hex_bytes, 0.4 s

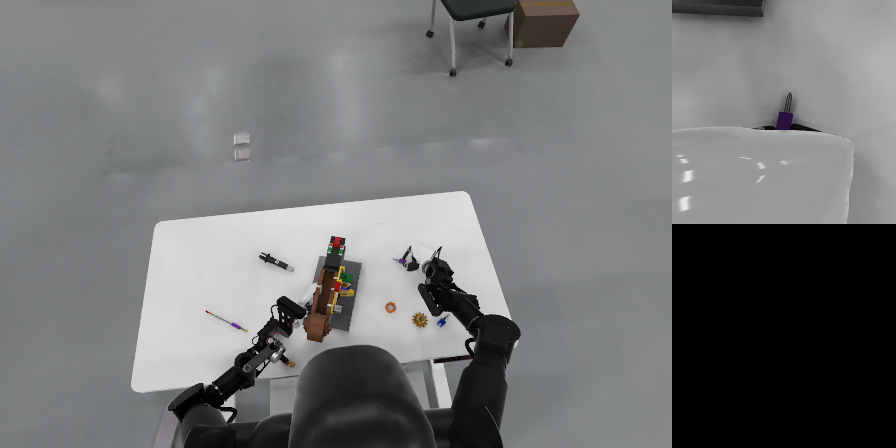R 211 1219 547, -64 77 7, 12 2 99, 12, tips -56 136 183, -63 168 193, -55 135 143, -77 133 138, -98 136 136. L -13 1103 395, 100 -5 7, -7 1 100, 10, tips 23 140 188, 29 170 200, 30 137 150, 52 135 148, 72 138 148. Camera 1229, -2 87 50, 100 2 0

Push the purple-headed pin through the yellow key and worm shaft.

8D379F6FA82A7EB7FBFFF8008008008008008008008008008008008008008008008067FF800806807802FFF800800800800800800800800800800800800800800800
